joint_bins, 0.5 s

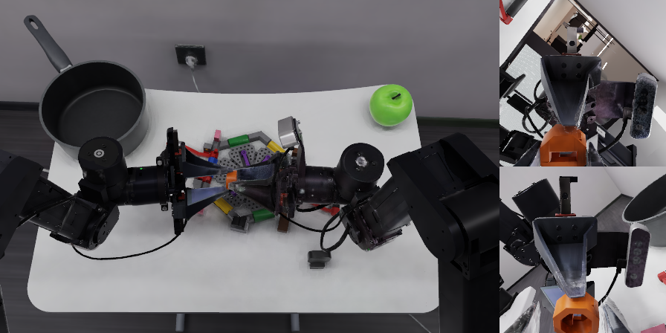R joints 23 125 42 84 -64 39, 315 -7 154, 6 100 0, 76 -5 -65, 41. L joints -22 117 39 70 61 -120, 316 14 150, 11 -99 -7, 66 2 75, 28. Camera 19 -13 841, 42 -2 -91, 0 -100 2

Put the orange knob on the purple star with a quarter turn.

128 127 129 124 127 126 0 128 128 128 128 128 128 0
